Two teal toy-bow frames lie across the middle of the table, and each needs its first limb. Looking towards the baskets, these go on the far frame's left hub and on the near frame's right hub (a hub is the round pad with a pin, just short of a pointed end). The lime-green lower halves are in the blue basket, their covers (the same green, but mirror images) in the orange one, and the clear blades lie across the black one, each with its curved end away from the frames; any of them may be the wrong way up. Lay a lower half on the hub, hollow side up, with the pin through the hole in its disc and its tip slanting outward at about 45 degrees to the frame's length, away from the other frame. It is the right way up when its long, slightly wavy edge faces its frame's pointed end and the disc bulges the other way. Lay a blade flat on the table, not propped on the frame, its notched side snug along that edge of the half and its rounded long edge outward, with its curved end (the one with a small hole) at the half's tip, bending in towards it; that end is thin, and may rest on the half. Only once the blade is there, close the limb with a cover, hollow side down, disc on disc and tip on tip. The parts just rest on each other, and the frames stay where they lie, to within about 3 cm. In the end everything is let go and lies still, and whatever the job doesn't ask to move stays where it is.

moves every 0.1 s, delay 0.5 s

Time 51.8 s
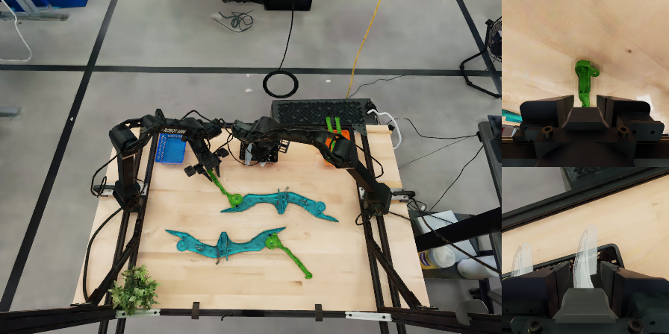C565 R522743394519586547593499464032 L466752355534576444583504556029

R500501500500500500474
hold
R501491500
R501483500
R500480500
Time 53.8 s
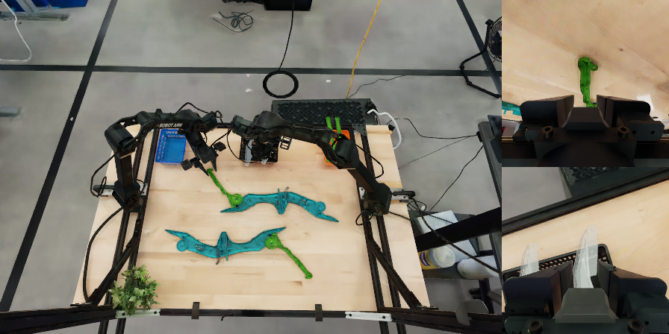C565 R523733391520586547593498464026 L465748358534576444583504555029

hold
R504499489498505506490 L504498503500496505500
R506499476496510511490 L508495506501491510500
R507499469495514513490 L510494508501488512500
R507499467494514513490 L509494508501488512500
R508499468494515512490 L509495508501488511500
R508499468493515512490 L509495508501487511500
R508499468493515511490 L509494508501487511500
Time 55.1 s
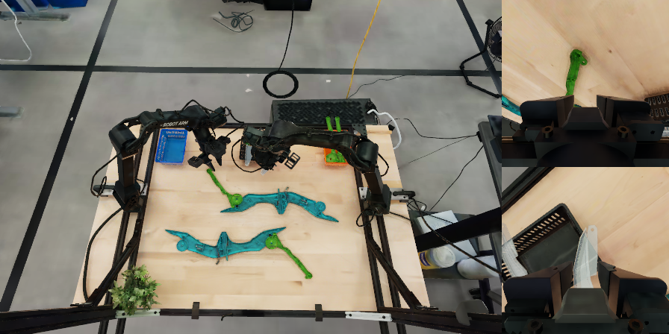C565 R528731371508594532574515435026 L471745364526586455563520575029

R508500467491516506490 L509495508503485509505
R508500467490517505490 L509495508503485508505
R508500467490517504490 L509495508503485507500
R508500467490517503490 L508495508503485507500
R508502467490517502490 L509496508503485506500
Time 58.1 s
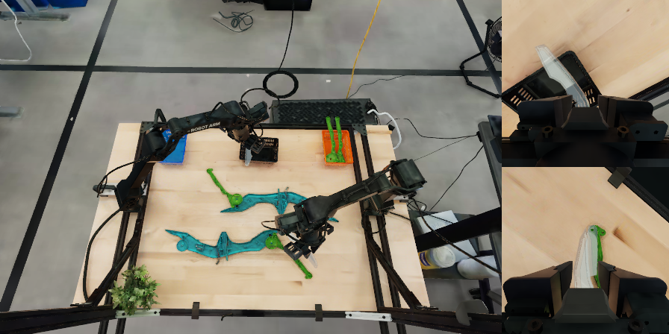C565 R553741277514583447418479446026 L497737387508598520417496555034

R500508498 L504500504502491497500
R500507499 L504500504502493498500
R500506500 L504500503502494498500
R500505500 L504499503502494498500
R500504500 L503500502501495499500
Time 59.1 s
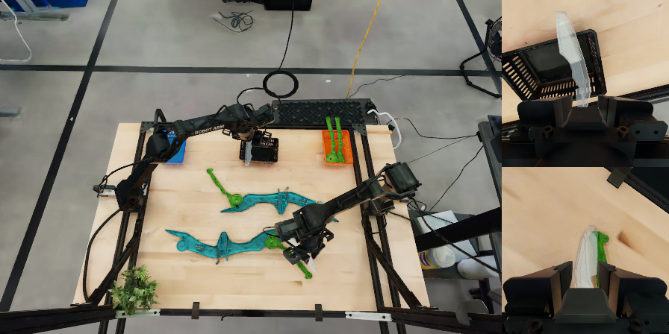C565 R554748274515582445416482450026 L501736391508595531405498531034

hold
hold
hold
R495505502 L501508503500500500505
R490510505501499500490 L502517507500499499505
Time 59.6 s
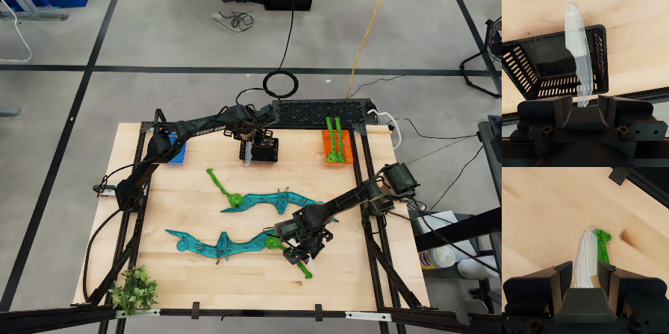C565 R554750274515582445416482450026 L502736391508594533403500525034

R489512504 L502519507
R489511503 L502515505
R494508501 L501509503
R497505500 L501507502
R498503499 L500505501
R498501499 L500503501
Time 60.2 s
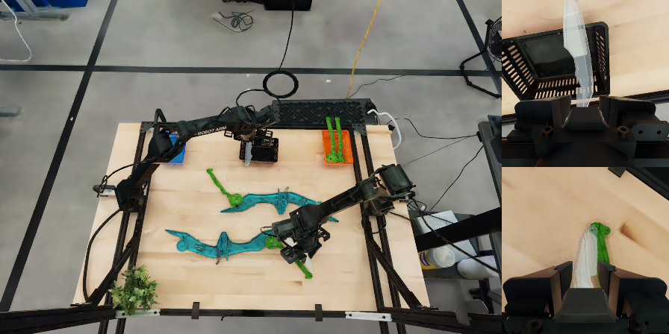C565 R551753276516582446416483449026 L503741393509594533403501524038

L500501500500500500462
L501500500500500500462
L501500500500500500474
L500500500500501501475
L500501500500500500475
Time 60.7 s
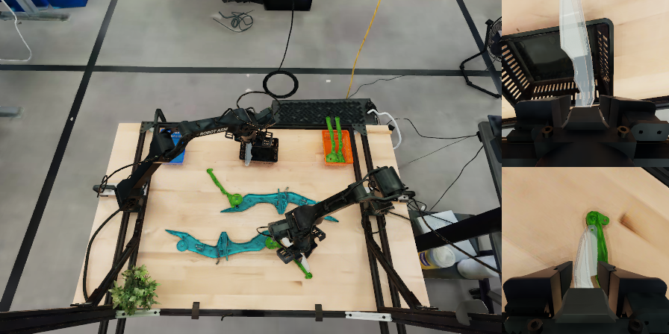C565 R549756276516582446416483449026 L503744394509594533403501524038

R500500500500500500514
R499500500500500500506
R500500500500500500505
hold
hold
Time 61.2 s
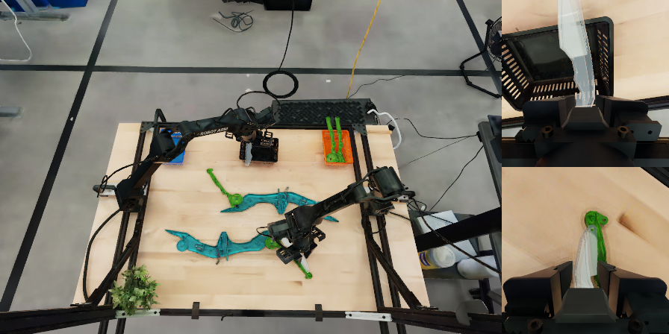C565 R549756276516582446416483449026 L503744394509594533403500524026

hold
hold
hold
hold
R498491506 L499487499
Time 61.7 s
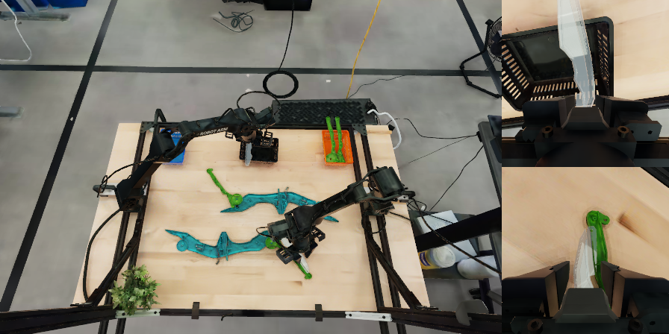C565 R549756276516582446416483449032 L503744395509594533403500524026

R497483512 L498474499
R496480513 L497472498
R497483510 L495478495
R497489506 L497487497
R498494504 L498493497
R499496503 L498497498
R499496503 L498496498
R499496503 L499497499
R500498501 L499497500
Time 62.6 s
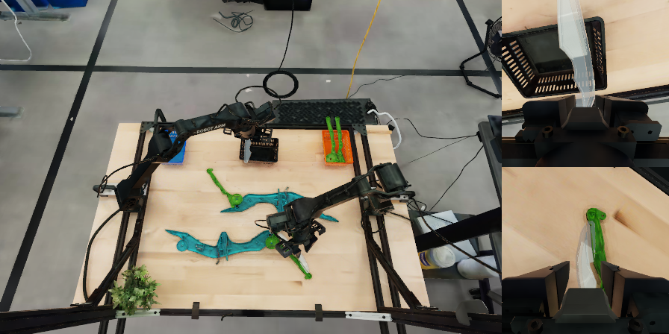C565 R548748281516582446416483449032 L502735393508594533403500525026

hold
L500498500
hold
hold
hold
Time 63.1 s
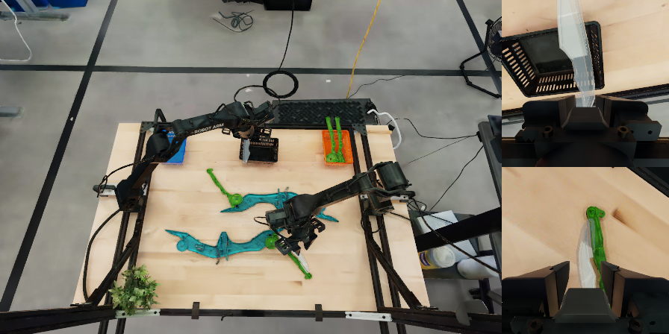C565 R547747282516582446416483449032 L501734392508594533403500524026

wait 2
R504497513502502502500 L495499495500497500490
R509495525503503505500 L489499489500494499490
R511494532505504507500 L485500486500493499490
R512494533505505507500 L485501485500493499490
R512494532505505507500 L485500485499492498490
R512494533506505506500 L485500484499492498490
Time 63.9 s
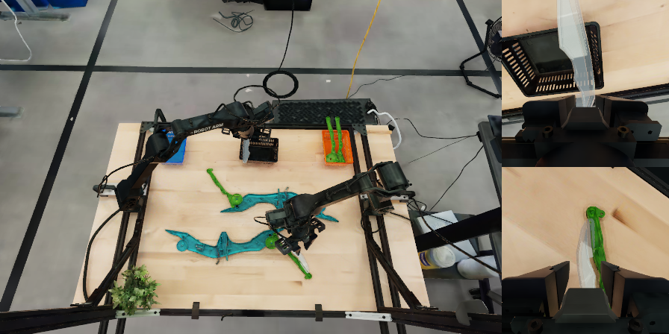C565 R548746283515583446416482449032 L500733392508594533403500523026

R512494533506505506495 L484500485500492499490
R513493533506505506495 L484501485500493499490
R513494533507504505500 L484501485500493498490
R512494533507504505500 L485501484500492498490
R512494533507505505500 L484502485500492498490
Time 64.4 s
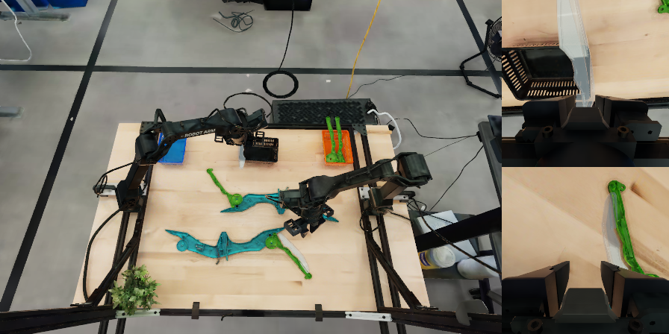C565 R553743299501588453414476454032 L492733384506594534401503510026

R513495533507505504500 L484503485501492499490
R513495533508505503500 L484504485501492499490
R513495533508505503500 L485504485501493498490
R512496533508504503500 L485504485500493498490
R512497533507504503500 L485505485500493498490
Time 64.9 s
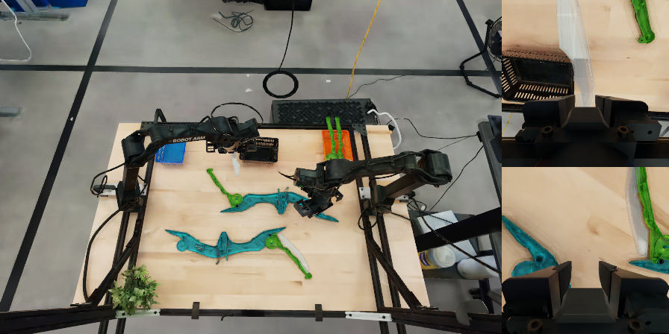C565 R560739316488592463413473459028 L484732376504593536400505497026

R513498533508505502495 L485506485501492498490
R513498533508505501495 L485506485501493498490
R513498533508505500500 L485507486501493498490
R513498533508505500500 L485508486501493498490
R513499533508505500500 L485507486501493498490
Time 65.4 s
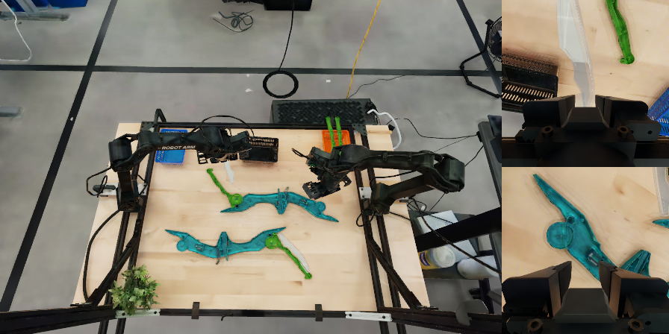C565 R566737332481595477412473462028 L476734369502593537402508484026

R513499534508505500500 L486508486501493498490
R512499534508505499500 L486508487501493498490
R512500534508505499500 L487508487501494498490
R513502533508504498500 L488509488501495498490
R513502533508505498500 L489509489501495498490
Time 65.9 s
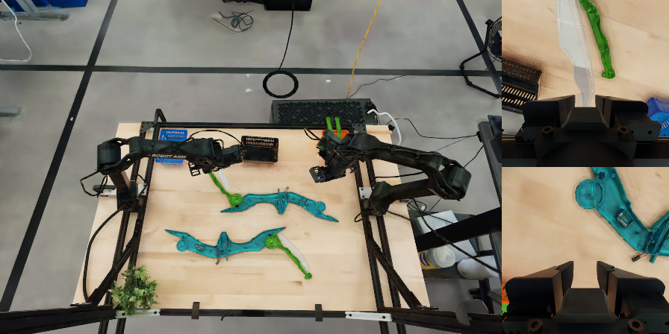C565 R572736348479597491409477467023 L469737362500592540405512472026

R512501533508505497500 L490508492501496498490
R512501533507505497500 L492508493501496499490
R512502533507505497500 L493509494501497499490
R513502532507505496500 L494509494501497499490
R511501528506505496500 L496509496
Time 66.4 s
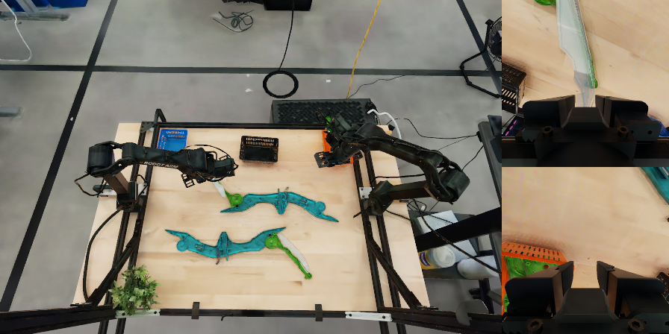C565 R579737365481598507406483472023 L463741356500591542408517463026

R509501524504504497500 L498508498
R505501514502502498500 L499506500
R505501512502502498500 L499505500
R505501513503502498500 L499506500
R504500510502502499500 L499505499
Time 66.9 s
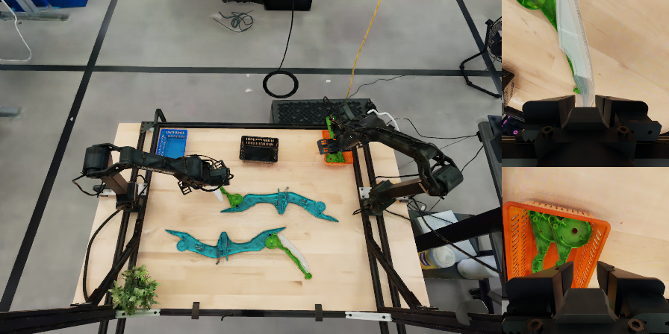C565 R585738380488597520403492479023 L459744353500590544411520459026

R503500509502501499500 L499505500
R503501509501501498500 L499505500
R504501508 L499505500
R502500507501501499500 L499504500
R502500506 L500504500
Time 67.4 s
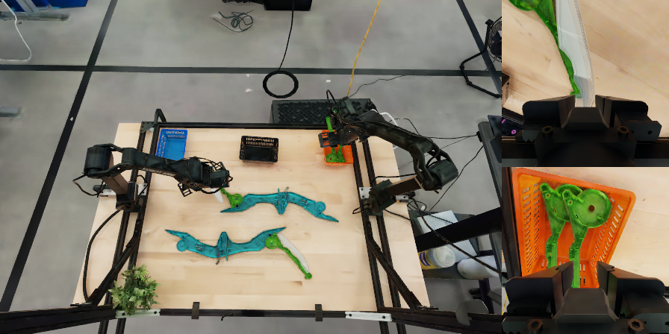C565 R587738387492597524402496482023 L459747353500590544411520458026

R502500505501501499500 L499504500
R502500504 L499503501
R501500504501501499500 L500503500
R501500505 L500503500
R501500505 L499503500
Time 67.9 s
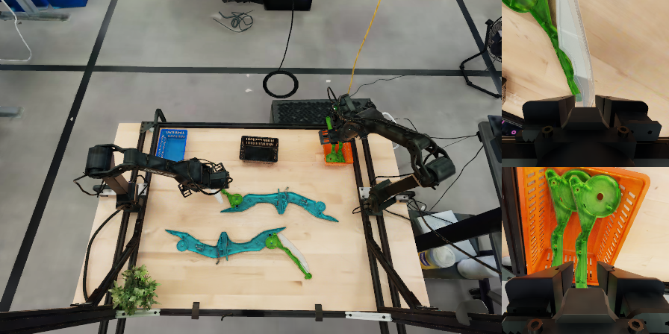C565 R588739390494596526401498484023 L459749352500590544411520459026

R501500503 L499503500
L499502500
hold
hold
R499509503 L504506497
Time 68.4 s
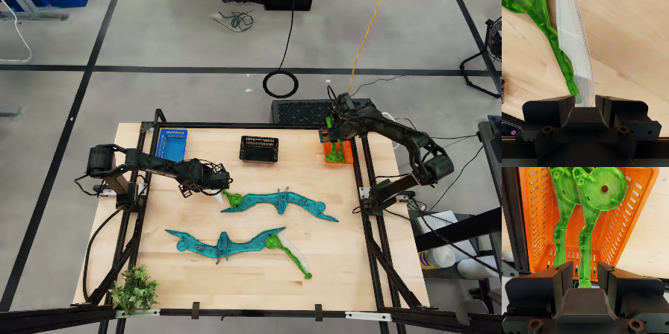C565 R590739393496596527401500485023 L459750352500590544411520458026

R498517506 L509510494500501501490
R499519505 L510512495
R499515504 L509511497
R499510502 L505509499
R500507502 L502506500
R500504501 L501503501
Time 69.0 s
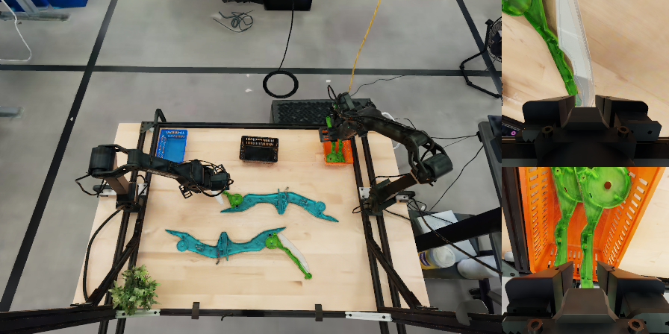C565 R589743394496596527401500485023 L461753351499590544411519459026

R500503500 L501502502
R500502500501501500476 L501500501
R500501500501500500476
R500501500500500500485
R500500500500500500485
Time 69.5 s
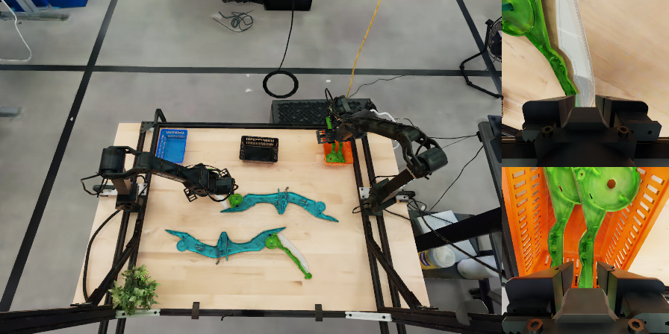C565 R589747396496596527401500485023 L463756351499590544411519459026

R500500500500500500485
L501500500500500500514
L500500500500500500507
L500500500500500500505
hold
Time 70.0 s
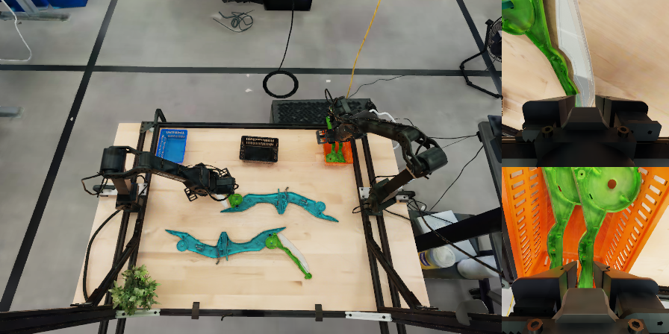C565 R589747396496596528401500485015 L463756351499590544411519459026

hold
hold
hold
hold
hold
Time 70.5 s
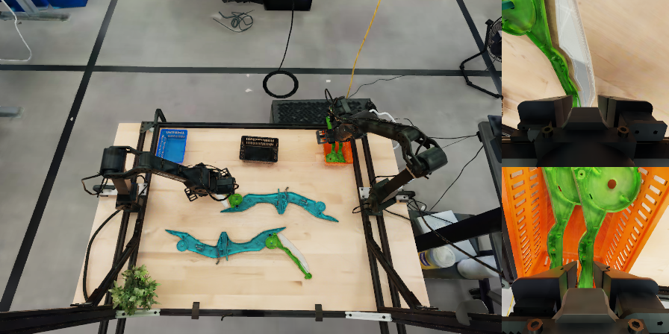C565 R589747396496596528401500485015 L463756351499590544411519459032

R500485499 L499488494
R500470499 L499475488
R497462499 L500473487
R494464497 L500478489
R495477498 L500489495
R497489499 L500496499
R498496499
R497495499
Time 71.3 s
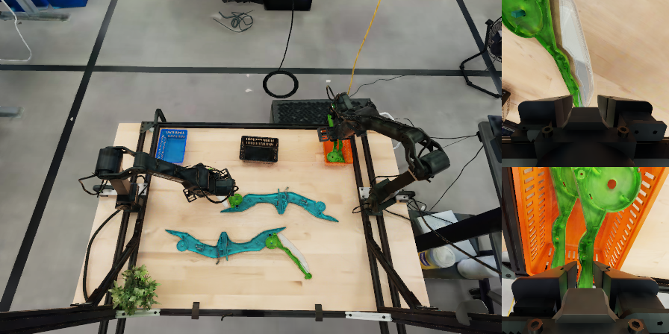C565 R588737395496596527401500485015 L463748347499590544410518460032

R497495499
R498496500
R499498500
hold
hold
